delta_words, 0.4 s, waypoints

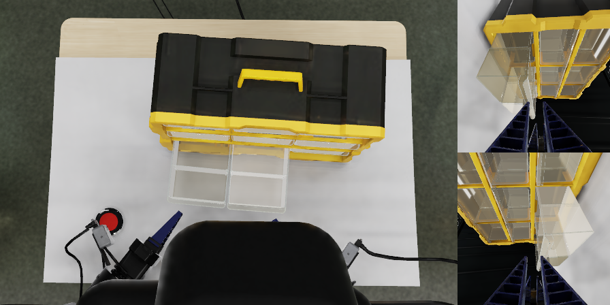R 94 1112 35, -47 5 88, 3 100 -3, 22. L -101 1115 50, 58 6 81, 5 -100 4, 22. Camera 1233, 0 99 16, 100 0 0

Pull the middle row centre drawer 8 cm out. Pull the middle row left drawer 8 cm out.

R right 5 up 73 away 99 tipaway 2 tipleft 2 open 1 L right 7 up 74 away 98 tipaway 2 tipright 3 open 1
